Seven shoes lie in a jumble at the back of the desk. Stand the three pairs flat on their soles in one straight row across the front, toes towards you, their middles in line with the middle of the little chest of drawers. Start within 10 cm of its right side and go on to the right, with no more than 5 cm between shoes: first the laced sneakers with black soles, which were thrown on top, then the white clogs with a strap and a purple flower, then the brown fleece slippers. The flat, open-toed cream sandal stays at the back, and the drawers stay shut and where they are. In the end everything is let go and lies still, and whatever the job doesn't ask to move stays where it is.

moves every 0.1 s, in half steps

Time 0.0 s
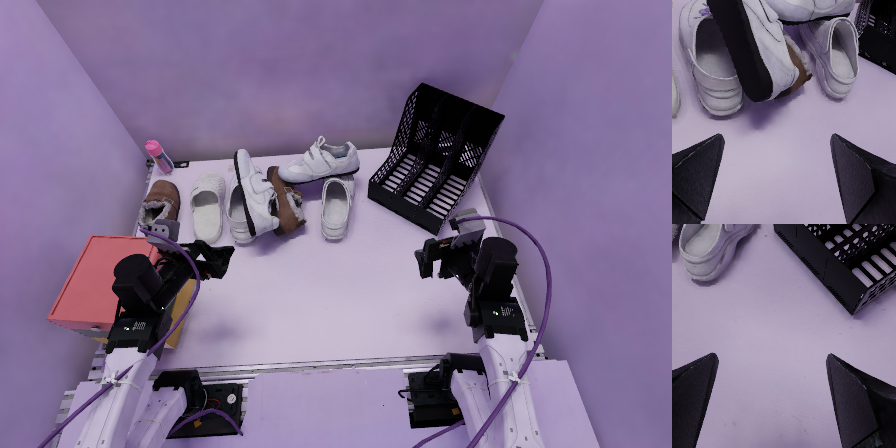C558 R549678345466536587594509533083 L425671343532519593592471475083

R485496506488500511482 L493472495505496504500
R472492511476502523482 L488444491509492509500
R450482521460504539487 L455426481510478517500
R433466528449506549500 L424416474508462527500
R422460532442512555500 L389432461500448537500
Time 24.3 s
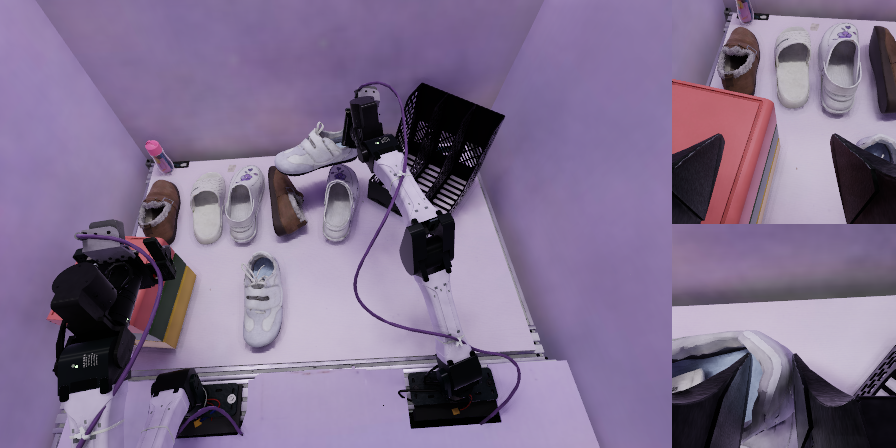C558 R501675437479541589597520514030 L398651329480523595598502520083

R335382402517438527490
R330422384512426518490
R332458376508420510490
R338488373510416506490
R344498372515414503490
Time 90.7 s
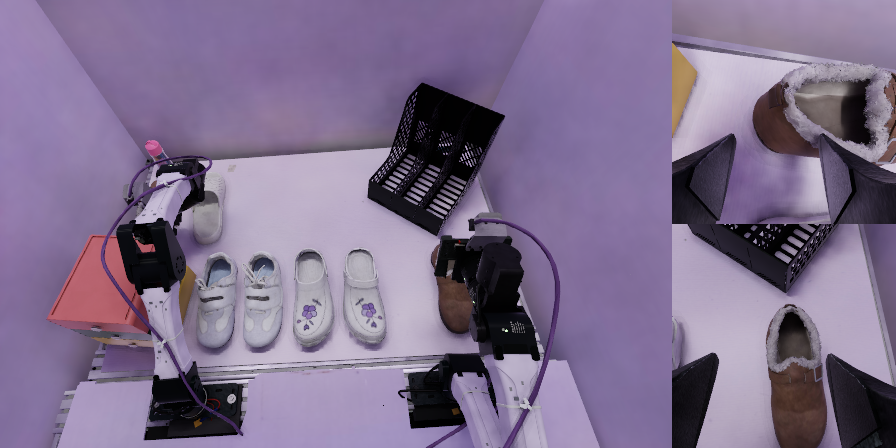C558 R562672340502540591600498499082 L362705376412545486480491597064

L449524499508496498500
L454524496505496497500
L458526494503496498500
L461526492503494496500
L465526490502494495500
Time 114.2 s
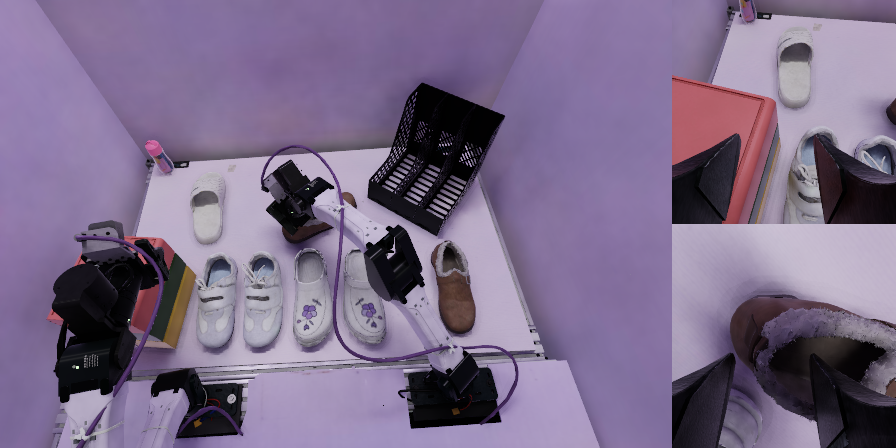C558 R461713382457584534559498580057 L397651329479523595598501522056

R492496502504502503460
R492492502504502503460
R493488504504502503460
R505492509503504498475
R513496516507504496479
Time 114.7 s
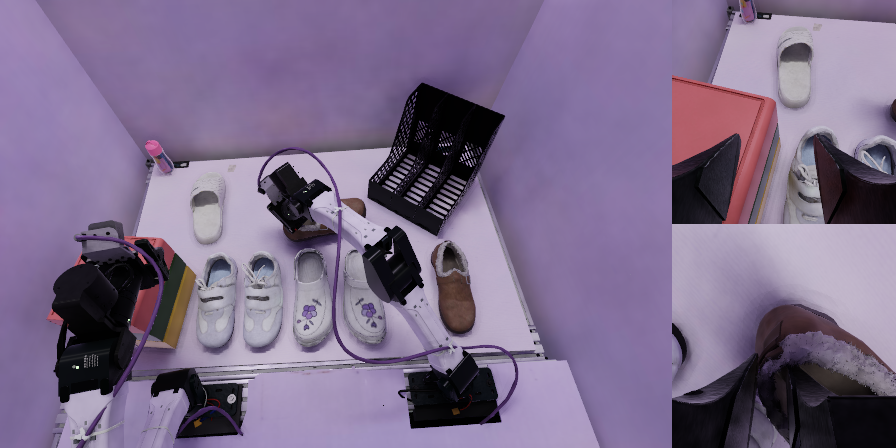C558 R457713380453582531558503581020 L397651329479523595598501522056

R515496519507504496481
R515498519508504493482
R515498519508504493482
R515486510508504493490
R518474504508504493490
R520454491508504493490
R522436478506504494490
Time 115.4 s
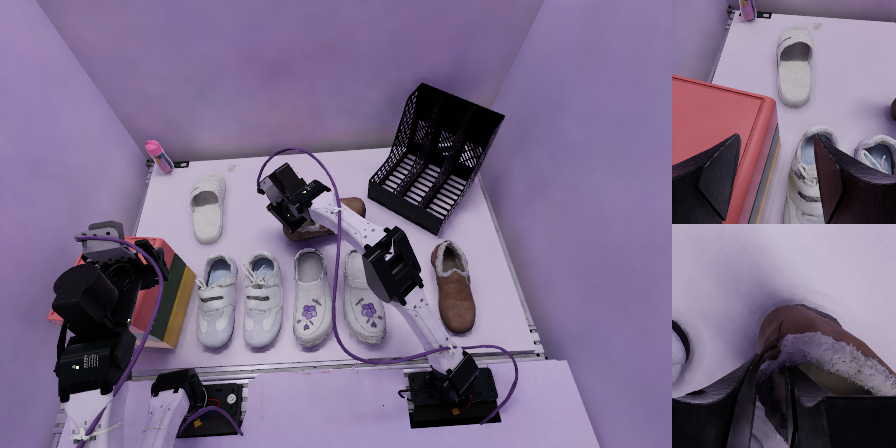C558 R457712378453583531558503581017 L397651329479523595598501522056

R526414465508504493490
R529392458509506495486
R525394468509504500486
R515402482511504503486
R511420499512504505490
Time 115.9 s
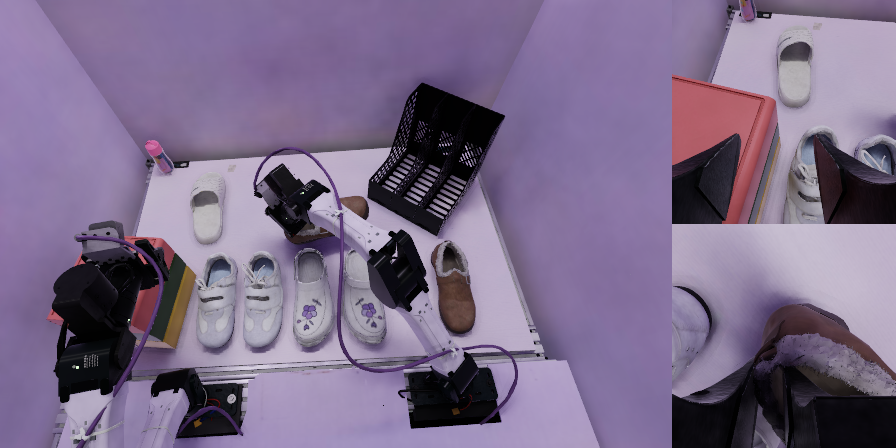C558 R458706372456585530559502581015 L397651329479523595598501522056

R515438506511504503490
R513444507510504501490
R511444508511504503490
R511444508511504503490
R505446509510502506490
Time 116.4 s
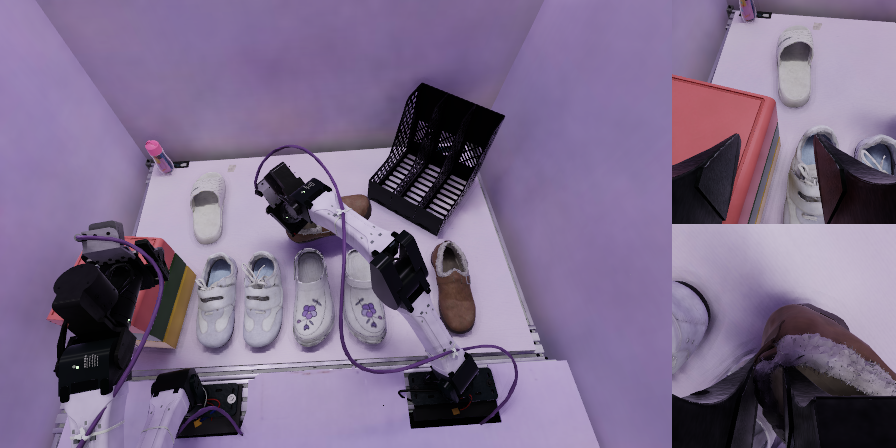C558 R460703372457585532560500580015 L397651329479523595598501521056

R502458508507502505490
R499482507
R498502505
R499514503
R498514501
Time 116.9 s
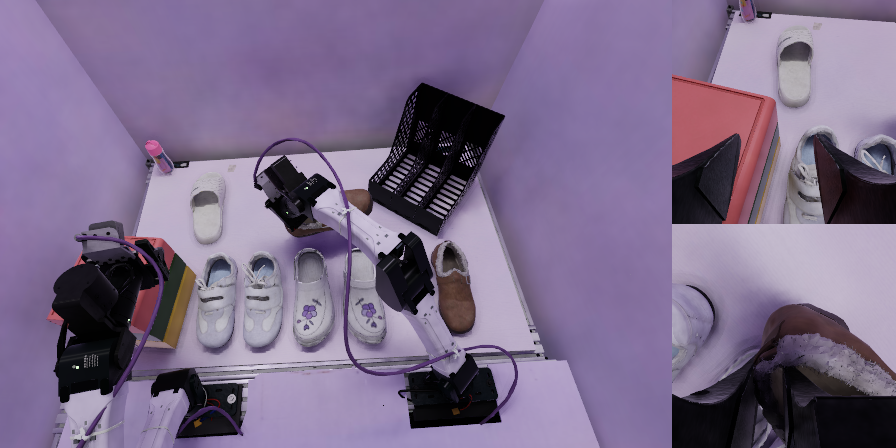C558 R460697372456582535560498580015 L397651329479523595598501521056

R497514502
R497514502
R497514502
R498516501
R497516499
R498516501
R498514501
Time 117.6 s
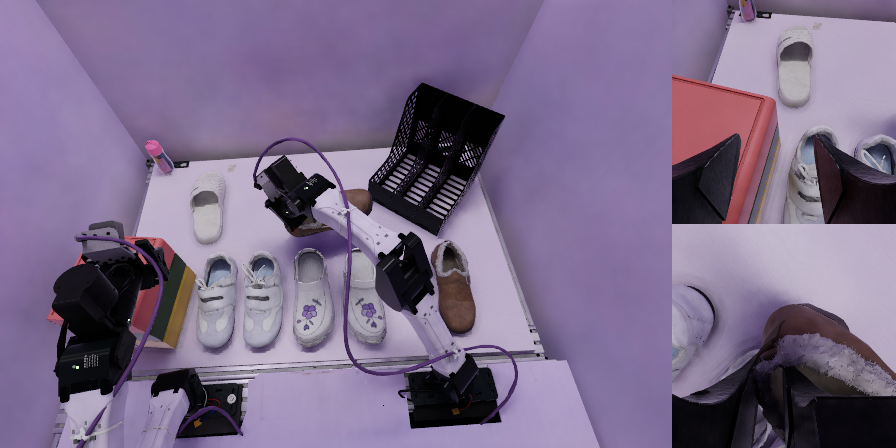C558 R460697372456583535560498580015 L397651329479523595598501521056

R498512501
R497506499
hold
R498496501
R498496501
R506468519513496502490
R514442538524492503490
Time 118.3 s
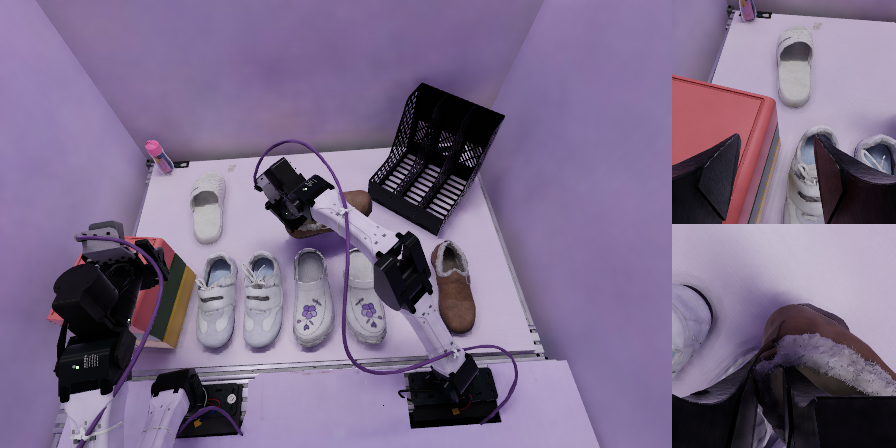C558 R460699372456583534560498580015 L397651329479523595598501521056

R533400559540488503490
R550360577554486502490
R586330571556496501490
R614304556554506502490
R637324504532528508490
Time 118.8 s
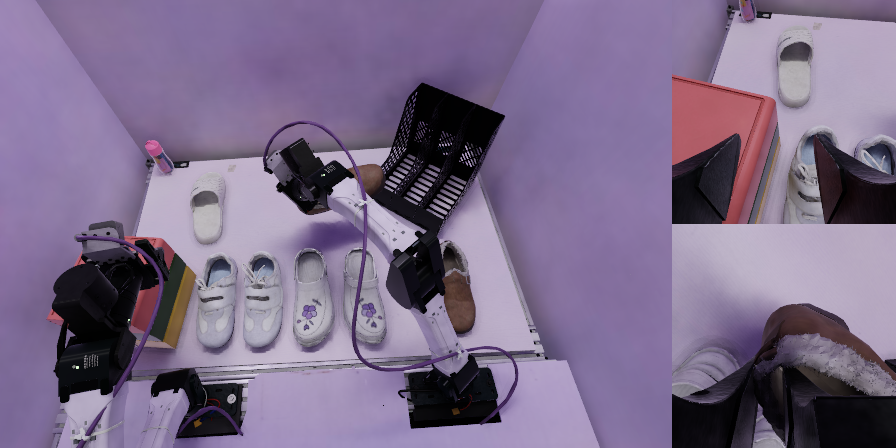C558 R471683383456575549559483579015 L397651329479523595598501521056

R654368456508544510490
R660412422490562515490
R658434410483572519490
R657444417486582524490
R660440425493586529490
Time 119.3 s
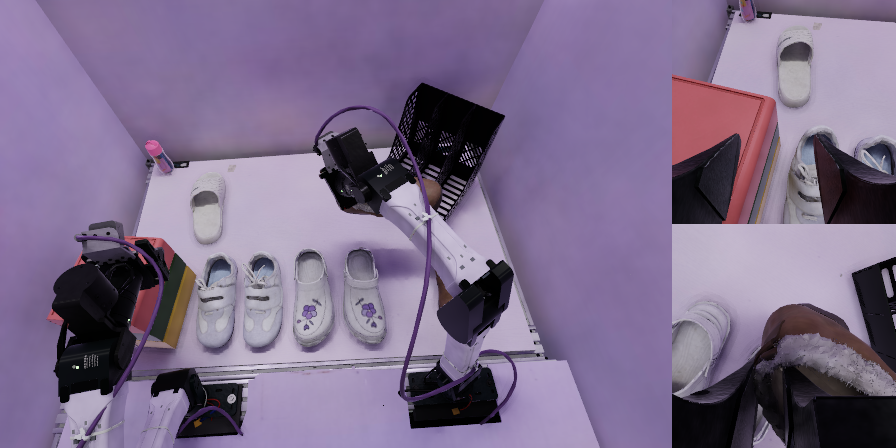C558 R498664370468573561584493553015 L397651329479523595598501521056

R658442442504590532490
R655444453511590533490
R640462468517590534490
R624480481518588536490
R602522498513586541490
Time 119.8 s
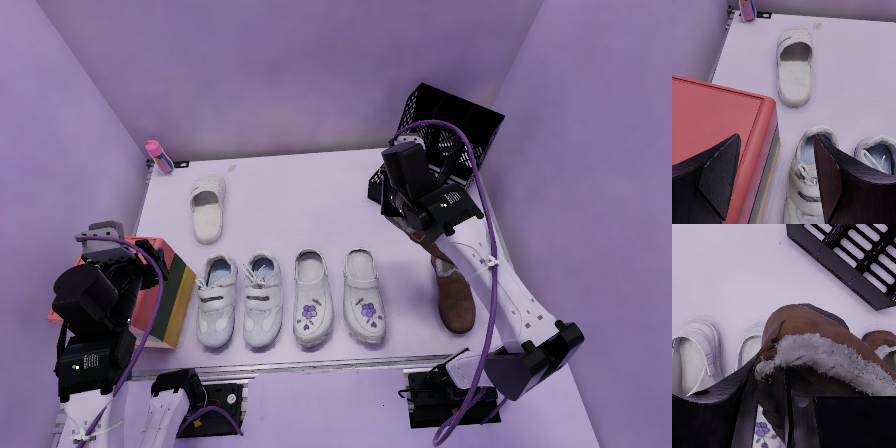C558 R525655362490564576599511504015 L397651329479523595598501521056

R580550513511584544490
R556590522505578545490
R537612525499572544490
R529614523497564540490
R524608519497556536490
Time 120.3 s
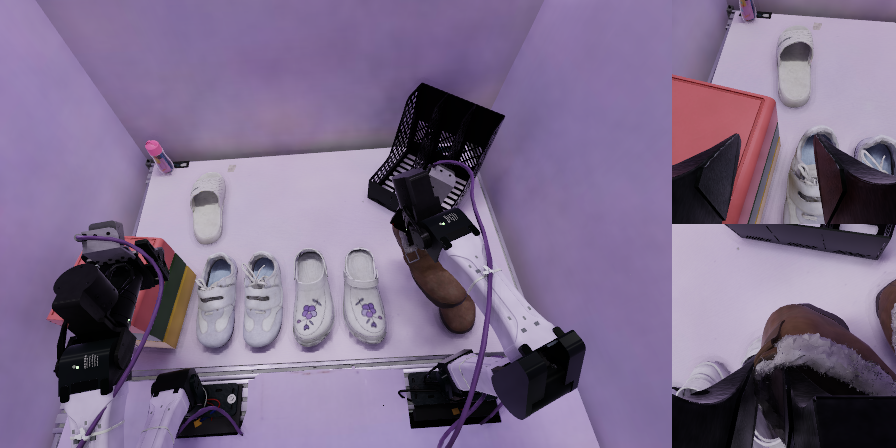C558 R534674363508567574587531462015 L397651329479523595598501521056

R524596514500548530490
R521596509497542524490
R521590504496536518490
R520584503497532515490
R521578500497528511490
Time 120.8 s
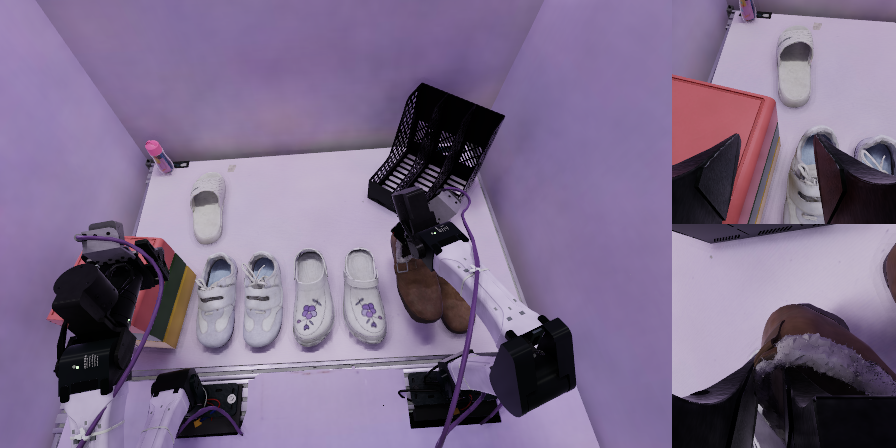C558 R537690363514571569572540444015 L397651329479523595598501521056

R521576497496526509490
R519570496496520505490
R519566496497516502490
R516562496497512499490
R514558497497508499490
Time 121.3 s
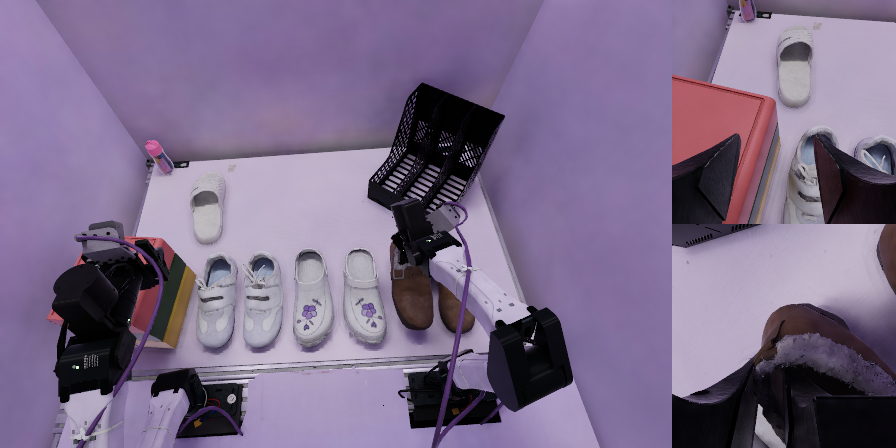C558 R538700363516573566566542438015 L397651329479523595598501521056

R512554498499508498490
R512552498498506497490
R512548498498506497490
R513546495498504497490
R513544495498504497490
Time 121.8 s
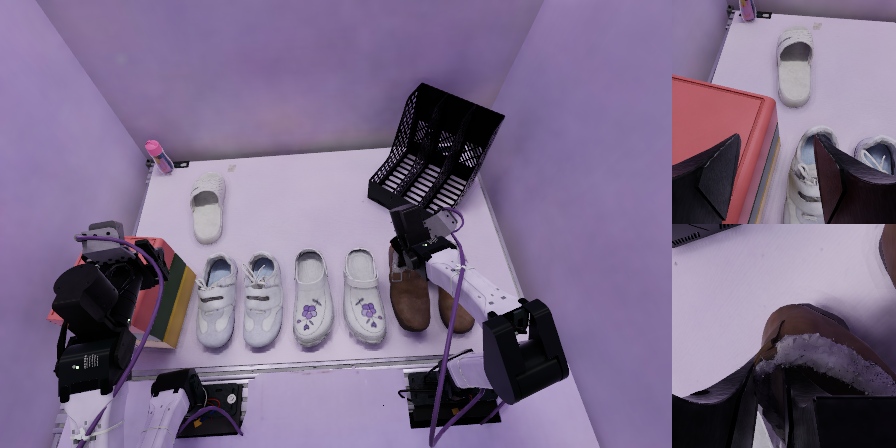C558 R538705363516573567565543437015 L397651329479523595598501521056

R514542492498504497490
R514540492497504495490
R514540492495504496490
R514534492495504496490
R515530489495504496490
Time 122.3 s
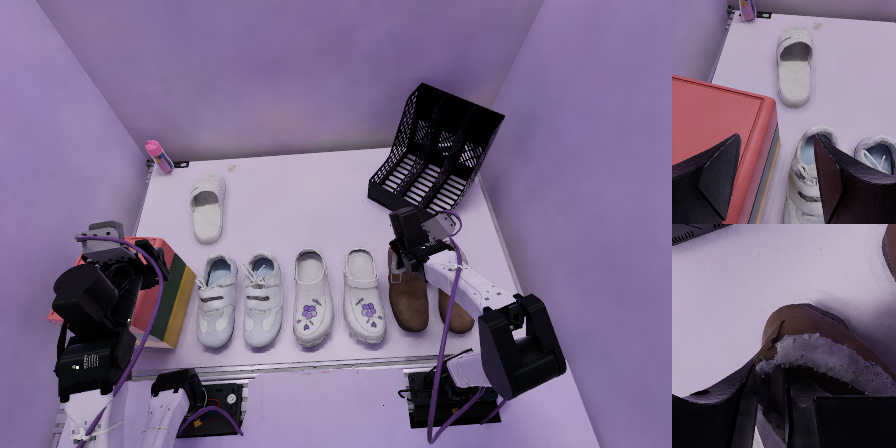C558 R538708364516572567565543438015 L397651329479523595598501521056

R516526489495504496490
R516526487495504496490
R516526487495504496490
R516526487495504496490
R514522488495504496490
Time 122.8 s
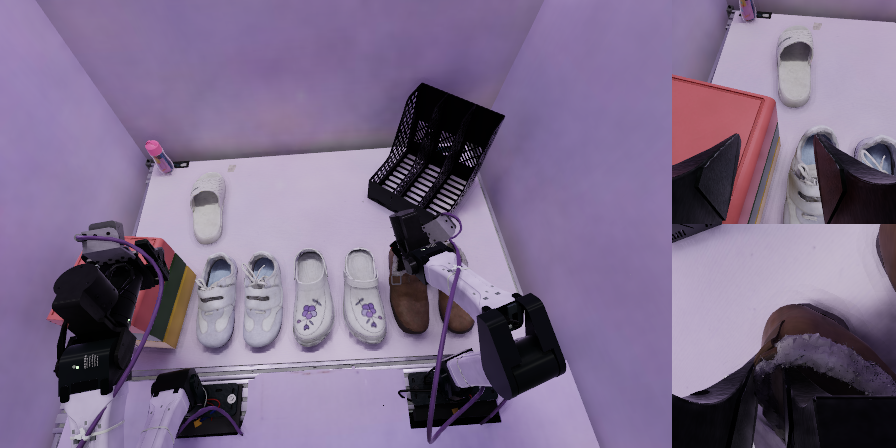C558 R538710363517573566565542437015 L397651329479523595598501521056

R510512492
R505504497
hold
hold
hold
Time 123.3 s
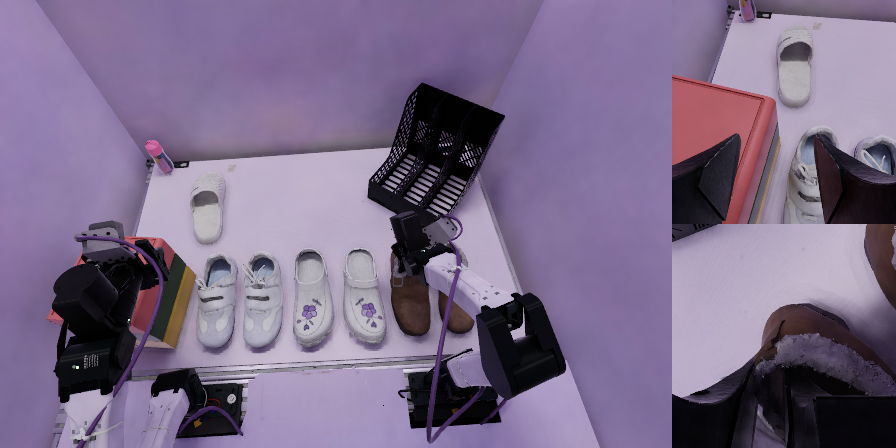C558 R540711362519573566565541436015 L397651329479523595598501521056

hold
R500500500500500500531
R500500500500500500531
R500500500500500500528
R501502497
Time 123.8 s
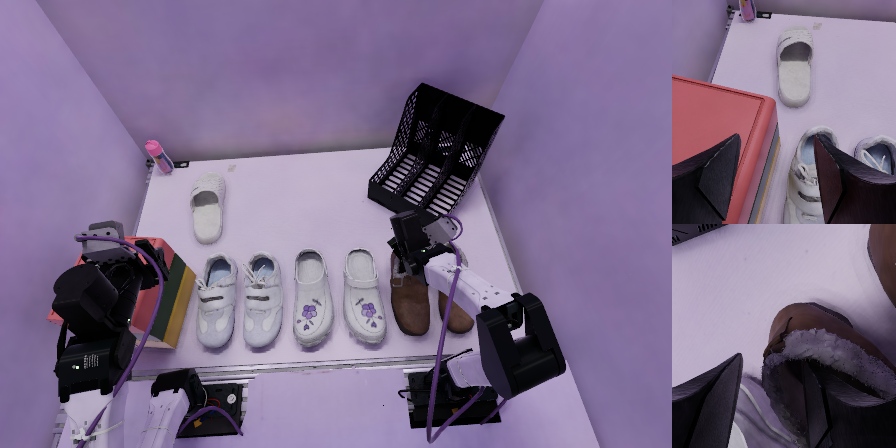C558 R539711363519572566564542436045 L397651329479523595598501521056

R500504496
R500504496
R500504496
R496486481
R492468465
R491454450498500501500
R489438447
R487428452501500502538
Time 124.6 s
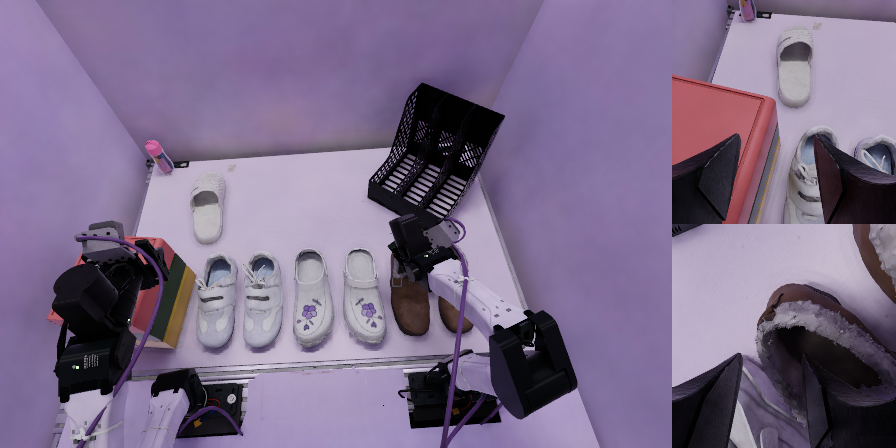C558 R539706357519573566564542436050 L397651329479523595598501521056

R490424457498500501538
R493406472497500499526
R498390480
R501416486
R502454483
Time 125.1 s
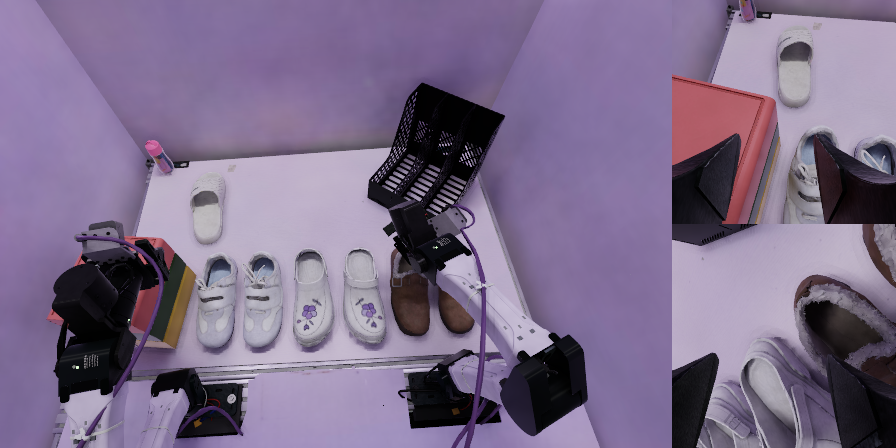C558 R537688355518571568563544436082 L397651329479523595598501521056

R503492477494500497500
R501502481495498498500
R498496488
R495494491
R496494493
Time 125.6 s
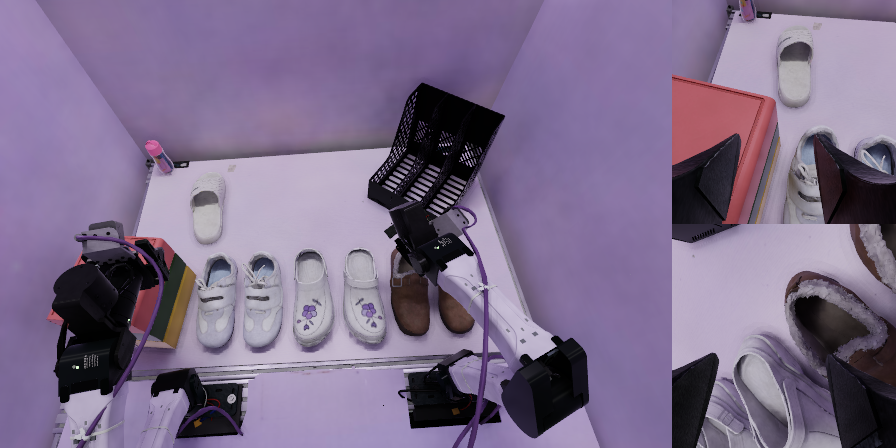C558 R538688353519573566564542435082 L397651329479523595598501521056

R495494496
R497496499
hold
hold
hold
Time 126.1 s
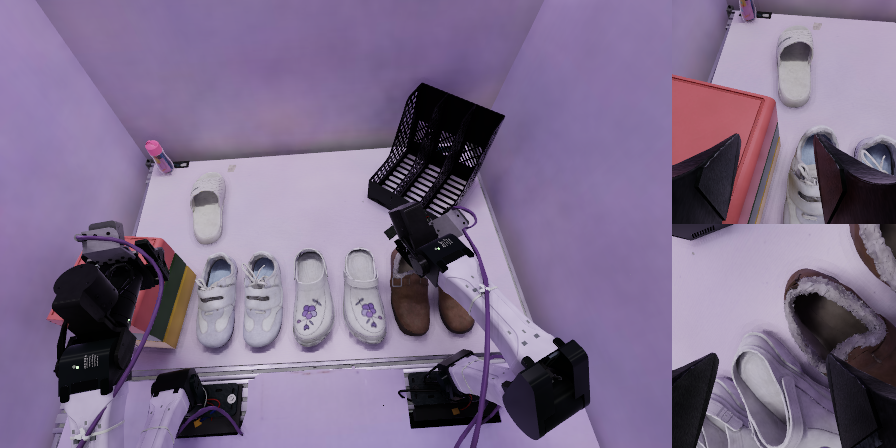C558 R538688352519573566564541435082 L397651329479523595598501521056

hold
hold
hold
hold
hold
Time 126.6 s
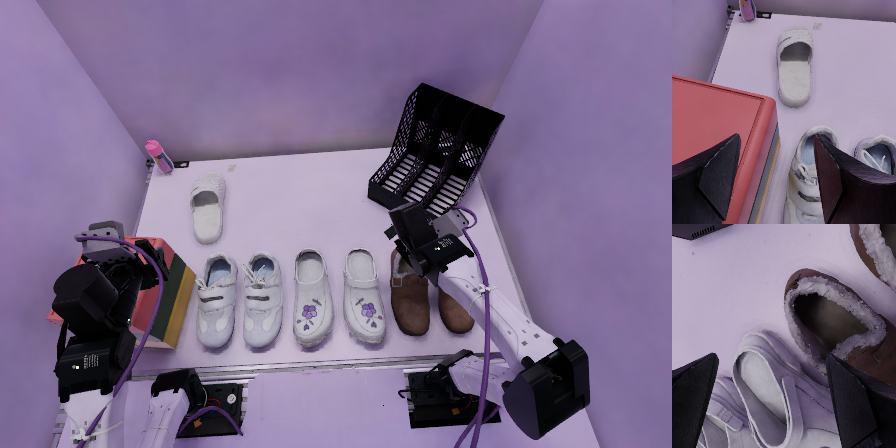C558 R538688352519573566564541435082 L397651329479523595598501521056

hold
hold
hold
hold
hold
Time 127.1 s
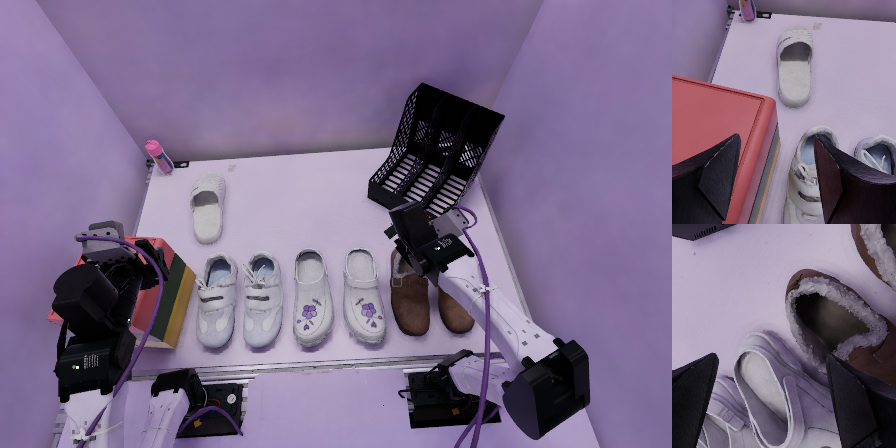C558 R538688353519573566564542435082 L397651329479523595598501521056

hold
hold
hold
hold
hold
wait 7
done
